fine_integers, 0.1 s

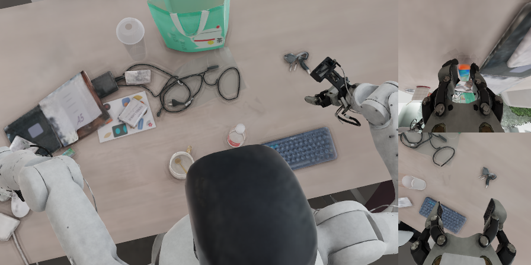R 409 -408 208, 55 32 -77, 50 -87 0, 101. L 414 481 28, 12 -22 -97, 87 49 0, 25. Camera 101 50 1332, 23 -6 -97, -25 -97 0
40935,-40801,20794,-27065,-7253,-9742,10084,41391,48114,2787,14744,25154,-1952,2472

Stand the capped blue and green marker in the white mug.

40937,-40799,20800,-27068,-7234,-9757,10044,41049,45681,5706,12950,26679,-3046,868
